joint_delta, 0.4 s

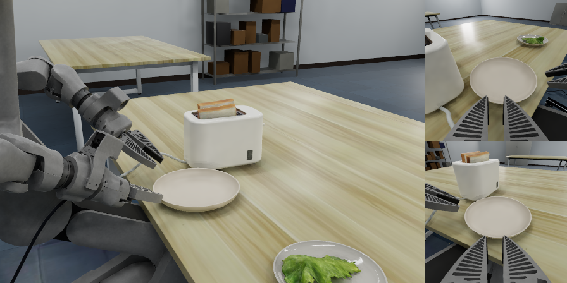R joints -154 -44 -10 -147 13 -12 -17, 264 -86 56, 77 37 -53, 43 -90 0, 30. L joints 136 24 -6 -148 2 34 -37, 324 75 70, 57 -60 -57, -74 -68 -2, 29. Camera 37 -877 483, 41 85 -34, 90 -43 0

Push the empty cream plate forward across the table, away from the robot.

R500500500500500500500501 L510500503508501493502502
